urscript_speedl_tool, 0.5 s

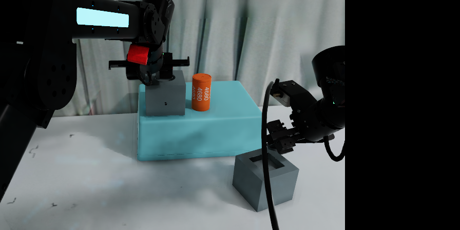R 220 348 527, -26 77 59, -92 0 -40, 54. L -52 276 701, -4 66 75, -100 0 -5, 25. Camera 470, 0 48 88, 100 0 0

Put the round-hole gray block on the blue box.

speedl(in_tool([0.000, 0.000, 0.000, 0.00, 0.00, 0.00]), a=5) # right
rq_move(113) # right
speedl(in_tool([-0.001, -0.001, -0.001, 0.01, -0.01, -0.01]), a=5) # left
rq_move(139) # left
